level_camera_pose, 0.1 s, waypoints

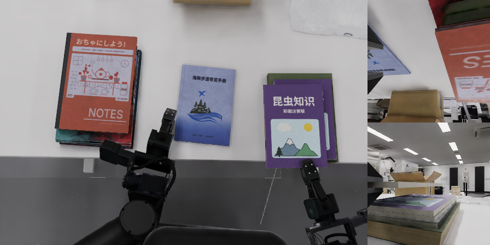R 297 1075 133, -27 0 96, 0 100 0, 8. L -35 1093 255, 23 49 84, 13 -87 48, 31. Camera 1152, 0 98 22, 100 0 0
R574769283473500596500600500008 L491773314523549584513413548031

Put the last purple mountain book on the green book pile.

R581772283474500597500600500000 L491773314523549584513413547032
